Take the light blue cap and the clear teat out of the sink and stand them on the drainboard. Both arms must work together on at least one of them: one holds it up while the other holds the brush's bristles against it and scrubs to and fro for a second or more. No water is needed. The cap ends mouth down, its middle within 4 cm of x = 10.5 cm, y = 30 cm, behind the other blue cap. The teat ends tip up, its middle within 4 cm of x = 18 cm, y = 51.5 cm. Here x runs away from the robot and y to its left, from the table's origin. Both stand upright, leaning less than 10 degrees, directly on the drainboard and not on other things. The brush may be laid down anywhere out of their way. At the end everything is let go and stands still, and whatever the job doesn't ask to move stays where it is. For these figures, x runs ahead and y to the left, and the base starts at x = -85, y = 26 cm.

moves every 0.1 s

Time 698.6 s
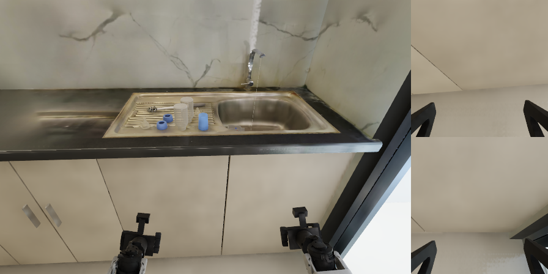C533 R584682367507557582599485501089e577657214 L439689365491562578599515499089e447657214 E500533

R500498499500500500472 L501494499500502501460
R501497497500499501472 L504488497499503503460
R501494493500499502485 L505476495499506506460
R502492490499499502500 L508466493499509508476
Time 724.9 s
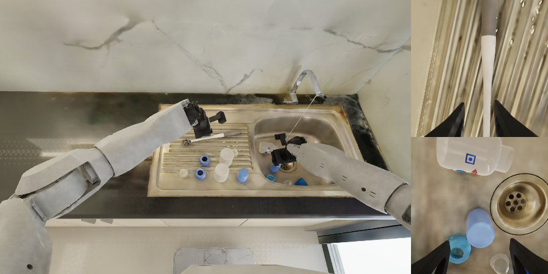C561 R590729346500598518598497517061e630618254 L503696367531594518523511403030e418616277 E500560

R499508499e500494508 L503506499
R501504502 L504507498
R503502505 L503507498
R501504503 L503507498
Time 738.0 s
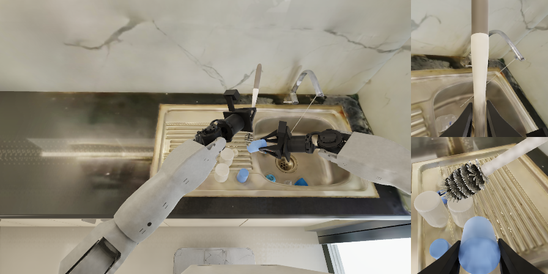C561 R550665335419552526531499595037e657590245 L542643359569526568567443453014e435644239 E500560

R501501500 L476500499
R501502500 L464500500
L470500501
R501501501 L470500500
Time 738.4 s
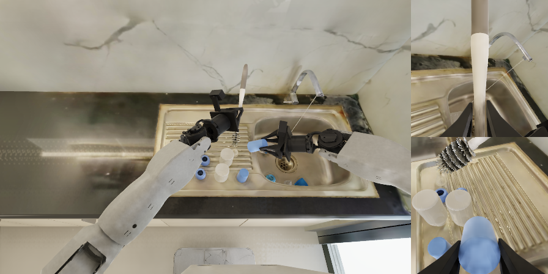C561 R551665336419552527531499595037e657590245 L530644360568526569568443454014e427642237 E500560

R500501501 L468498498
R500502501 L464498496
L472501500
R498502499500499499490 L473502500500499502490
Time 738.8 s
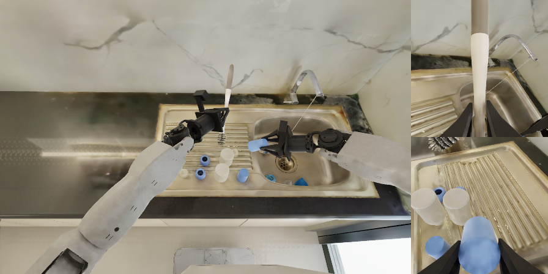C561 R552666337419553527531499595037e657590246 L519644359567526569569443454014e418640234 E500560

R498503499 L471501498500500502490
R497503500499498498490 L465501497499501502490
R498502500 L471503500
R497502500500499498490 L474506500498500504490
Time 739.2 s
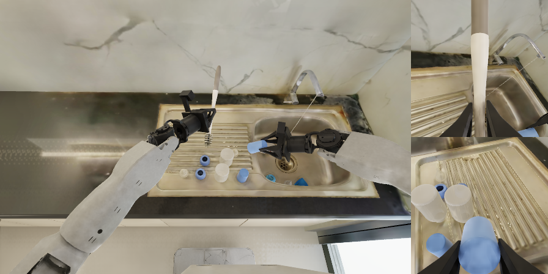C561 R551668336420555525530499595037e657591246 L507645359566530569571445455014e411637231 E500560

R497502501500498496490 L473507498497501506490
R496503500500497495490 L466509498497502507490
R496500501 L473505501499500505490
R496500501500498497490 L474508501497500506490
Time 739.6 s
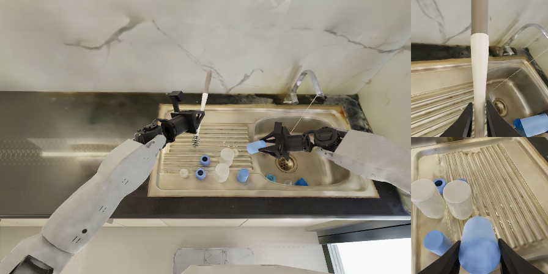C561 R551669336423559524528498596037e656591248 L497648359565537566574449456014e404633231 E500560

R496502500499497495490 L473513499495501509490
R494502500499496494490 L467517499494501511490
R494499502500497496490 L473509502497500508490
R494500502500497496490 L473507503497500507490
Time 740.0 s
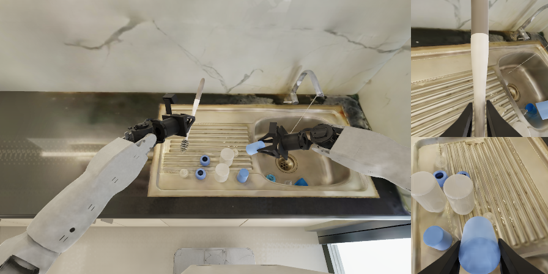C561 R550671337426565520524497597037e655591250 L488654358562549562578454458014e398629231 E500560

R496503500499496494490 L470511502496500509490
R494503499499496493490 L464515501495500511490
R494499502500498496490 L472510503497499508490
R494499502500497496490 L473509502497500508490
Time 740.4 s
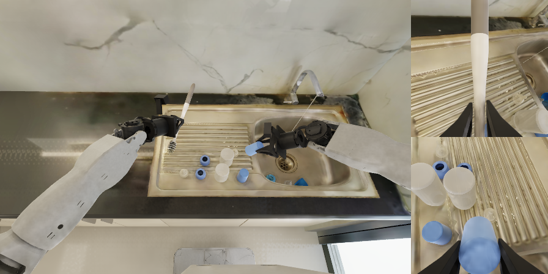C561 R549672337431571517520496598037e653591253 L477660358556559559583461460014e393625232 E500560

R495502500500496494490 L470512501495501509490
R494502500500496493490 L463514501495501511490
R494499501500497496490 L472509503497500508490e482481507
R495500501499497495490 L473508502497500508490e482479509
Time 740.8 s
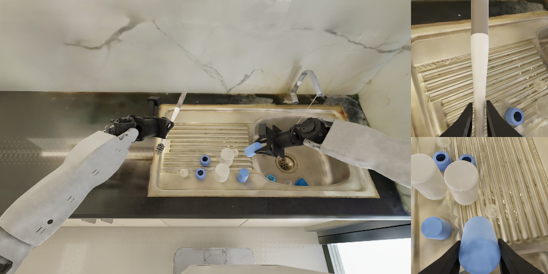C561 R548674336437576513515496599037e652591256 L467666357549569554587468462014e388620233 E500560

R495502500499496494490 L469510502496500509490
R493502501500496493490 L462512504496500511490
R494499502500497496490 L471508504497500508490
R495500502500497496490 L473508503497500507490e486480509
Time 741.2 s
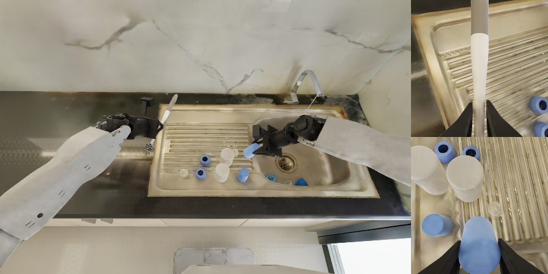C561 R546675336443581510510496599037e649591260 L456670358541577550590476463014e384615236 E500560

R496502501499497494490 L470514501496500508490e485478510
R495503501499496492490 L463514503496500509490
R493500501500497496490 L469503509500499507490
R493501503501498496490e493504506 L475507506500500504490
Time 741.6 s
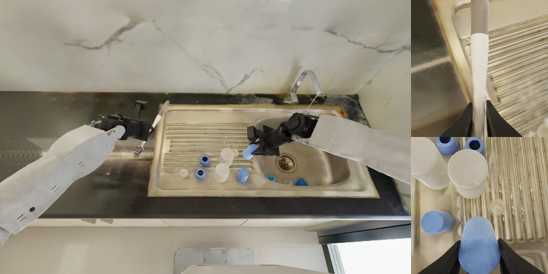C561 R545677336449586507506496600037e647592263 L446676358533582546592483463014e380609238 E500560

R496506501500497494490 L476516501499501503490e491486505
R494509499499497493490 L469523500498500504490e491485506
R493504499499498496490 L474510503499499504490
R493506501500498496490 L475507508
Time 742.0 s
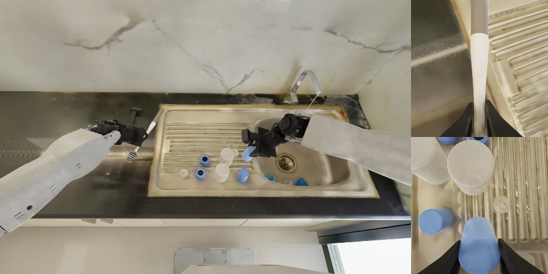C561 R544680335456590504503497600037e644593266 L437685357530585543592486463014e378606239 E500560

R495510502500498494490 L477514506
R495512503500498493490 L474522502
R492508499499498496490 L480518499e497494502
R493507500500499497490 L485513499e497494503
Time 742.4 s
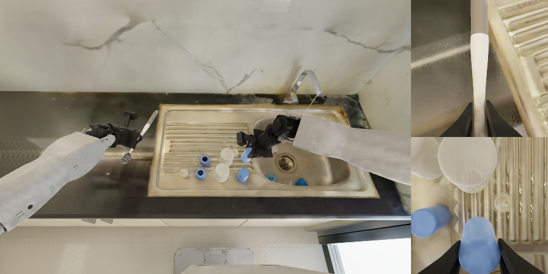C561 R543684336463593503501497600037e640595270 L430693357530585543592486463014e378606240 E500560

R496508501500500496490 L485508502
R497509501500500496490 L484504507
R495507500 L485506504
R496505500500499498490 L490506501
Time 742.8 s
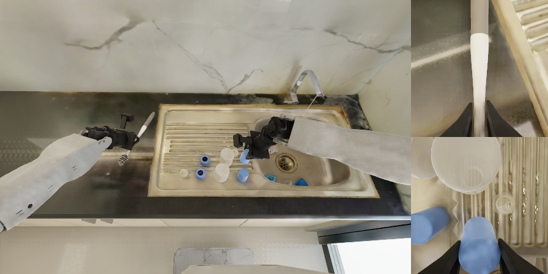C561 R542688336467594503501497600037e638596271 L425696358530585544592486464014e377605240 E500560

R498504500 L493504501
R498504500500500498490e495506499 L493503501
R497503501e495507499 L494503502
R497505499500500498490 L495503502
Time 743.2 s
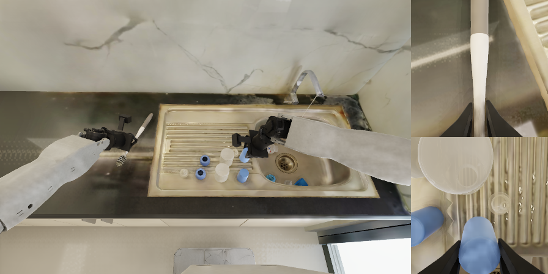C561 R541689337469595504501496600037e637597272 L422698358530585544592486464014e377605240 E500560

R497506497 L495504501
R497503497 L497501501
R498500499 L499499501
L500498501
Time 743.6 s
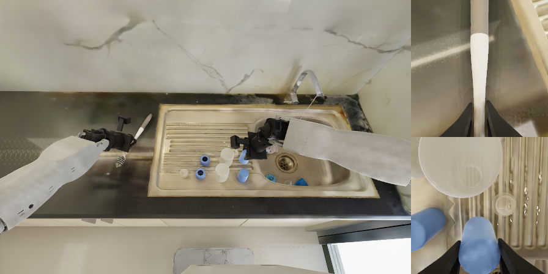C561 R541690336470595504501496600037e636598272 L421699358530585544592487464014e378606240 E500560

L500497501
L500497502
L501498501
L500498501
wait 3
R499502499 L500500500
R499505498500500501490 L500502500
R499504498 L500502500
R499505497 L500504500
R499505498 L501504500
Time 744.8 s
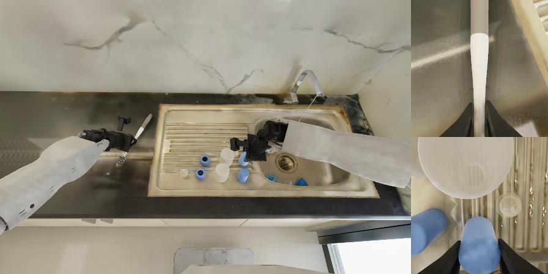C561 R541693335470595503501497600037e635599271 L421700359530584544592487464014e378606240 E500560

R499504499 L501503500
R499504499
R499505500
R499504500
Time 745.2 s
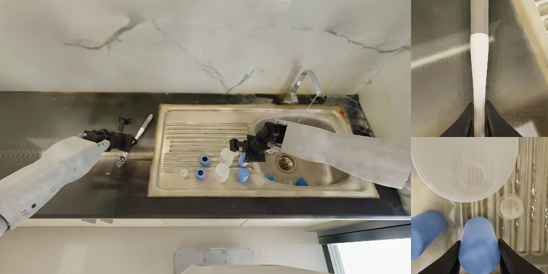C561 R540694335470595503501497600037e635600271 L422701359530585544592487464014e378606241 E500560

R499504500
R500505500
R500504500
R500505499
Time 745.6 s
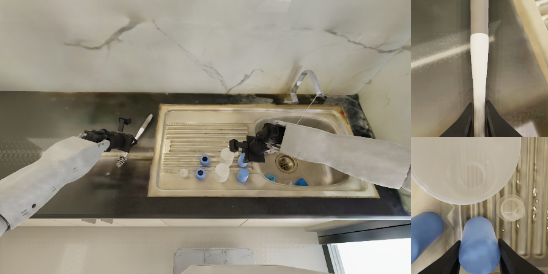C561 R540696336470595504501497600037e634601271 L422701359530585544592487464014e378606241 E500560

R500500500 L500500500
hold
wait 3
R501501499500500500515 L501499500500500500517
R501501499500500500515 L500499500500500500517
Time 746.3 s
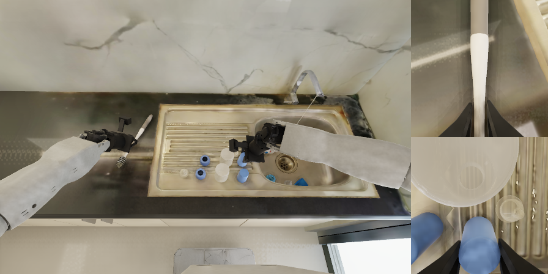C561 R540696336470595504501497600043e634601271 L422701359530585544592487464022e379607241 E500560

R500500500500500500514 L500499500500500500514
hold
R500497502
R500498501
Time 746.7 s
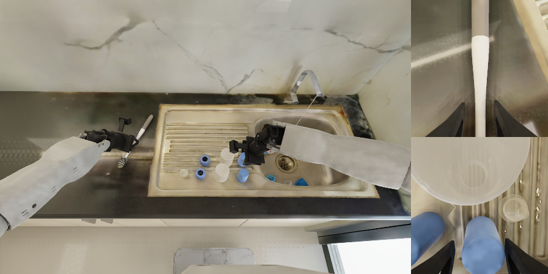C561 R540697335470595503501497600051e634601271 L422701359530585544592487464029e379607241 E500560

R500498501
R500493501
R500487500500500501500 L500498500
R502476500500501503500 L500495500
R505466502500502504500 L500494500
R516467504501506504500 L499492500
